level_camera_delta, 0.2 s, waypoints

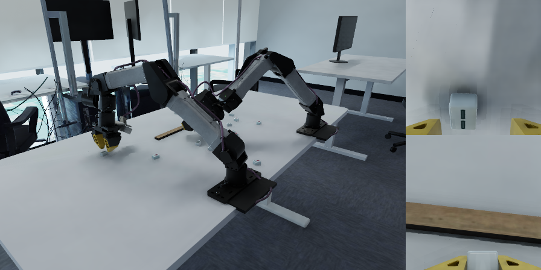R -71 424 1119, -73 44 53, 55 -9 83, 16. L -352 444 930, -11 98 -15, 81 1 -58, 40. Camera 476, 0 39 92, 100 0 0

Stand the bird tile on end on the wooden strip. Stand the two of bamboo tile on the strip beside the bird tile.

R485496506496505509493 L495480501494501513501
